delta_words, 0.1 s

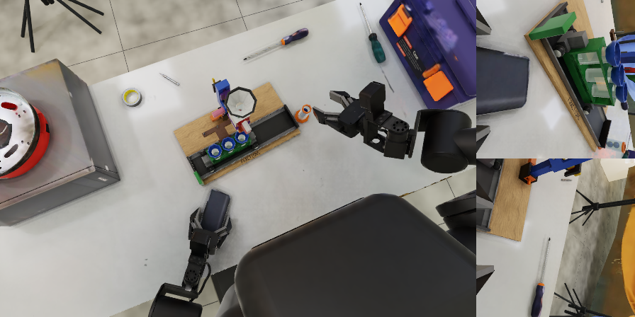R 236 701 288, -57 53 62, 74 0 68, 59. L -75 877 -8, 23 50 83, 96 0 -27, 87. Camera 893, 0 98 19, 100 0 0

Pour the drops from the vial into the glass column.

R right 0 open 1 L right 1 down 1 tipaway 0 close 41
